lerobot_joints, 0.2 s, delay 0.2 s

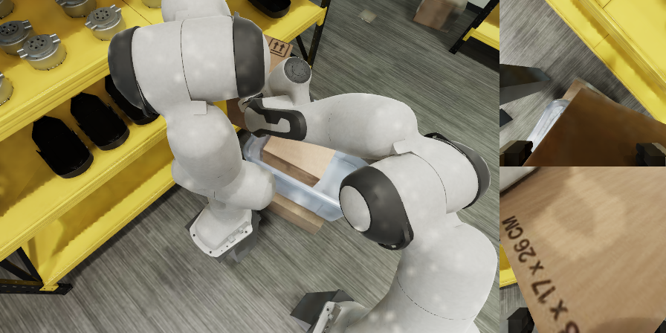R joints 54 32 11 -105 4 163 31, 325 405 618, 11 45 -89, 95 -31 -3, 76. L joints 24 -8 21 -150 -4 140 -41, 300 539 614, 3 -10 -99, 72 69 -4, 76. Camera -146 26 1377, 31 29 -91, 68 -73 0
{"right_j1.pos": 53.8, "right_j2.pos": 31.5, "right_j3.pos": 10.7, "right_j4.pos": -105.3, "right_j5.pos": 4.1, "right_j6.pos": 163.4, "right_j7.pos": 31.3, "right_grip.pos": 97, "left_j1.pos": 24.3, "left_j2.pos": -8.0, "left_j3.pos": 21.3, "left_j4.pos": -150.3, "left_j5.pos": -3.6, "left_j6.pos": 140.0, "left_j7.pos": -40.7, "left_grip.pos": 97}

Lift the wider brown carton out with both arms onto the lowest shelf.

{"right_j1.pos": 56.2, "right_j2.pos": 40.7, "right_j3.pos": 14.3, "right_j4.pos": -93.5, "right_j5.pos": 8.5, "right_j6.pos": 156.5, "right_j7.pos": 37.4, "right_grip.pos": 97, "left_j1.pos": 27.3, "left_j2.pos": -1.6, "left_j3.pos": 22.6, "left_j4.pos": -146.7, "left_j5.pos": 7.0, "left_j6.pos": 133.9, "left_j7.pos": -40.1, "left_grip.pos": 96}
